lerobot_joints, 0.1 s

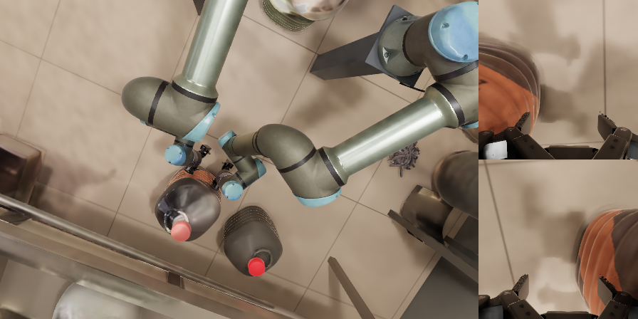R joints -120 13 54 -168 -96 68, -666 -43 166, -11 17 -98, -98 13 13, 88. L joints 272 13 62 -175 -69 -74, -647 45 169, -14 -37 -92, 98 -20 -7, 87. Camera -314 85 1531, -18 -14 -97, 43 -90 5
{"right_j1.pos": -120.4, "right_j2.pos": 13.4, "right_j3.pos": 53.8, "right_j4.pos": -167.6, "right_j5.pos": -95.7, "right_j6.pos": 68.3, "right_grip.pos": 100, "left_j1.pos": 272.4, "left_j2.pos": 12.8, "left_j3.pos": 61.9, "left_j4.pos": -175.2, "left_j5.pos": -69.0, "left_j6.pos": -74.3, "left_grip.pos": 100}

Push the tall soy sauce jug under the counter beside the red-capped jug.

{"right_j1.pos": -120.4, "right_j2.pos": 13.5, "right_j3.pos": 53.6, "right_j4.pos": -167.7, "right_j5.pos": -95.7, "right_j6.pos": 68.2, "right_grip.pos": 100, "left_j1.pos": 272.4, "left_j2.pos": 12.8, "left_j3.pos": 61.8, "left_j4.pos": -175.2, "left_j5.pos": -69.0, "left_j6.pos": -74.3, "left_grip.pos": 99}
